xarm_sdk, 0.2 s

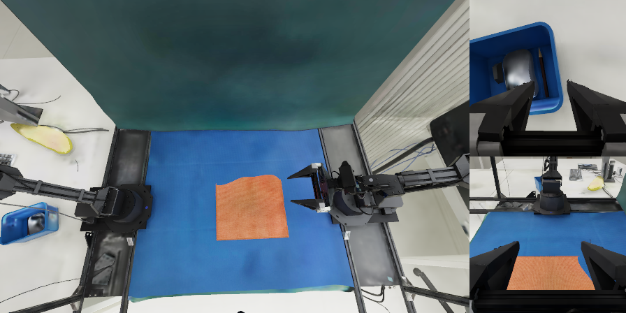R -5 -180 271, -2 100 -7, 100 2 0, 69. L -51 949 112, -50 -29 -82, -16 96 -24, 34. Camera -176 3 944, 40 0 -92, -3 -100 -2
right.set_servo_cartesian([-4.5, -180.4, 270.8, -178.4, -86.2, 89.2])
right.set_gripper_position(850)
left.set_servo_cartesian([-51.1, 949.3, 111.8, -163.7, -31.8, -179.5])
left.set_gripper_position(425)

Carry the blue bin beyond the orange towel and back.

left.set_servo_cartesian([-49.8, 949.3, 114.8, -163.9, -31.8, -179.6])
left.set_gripper_position(416)
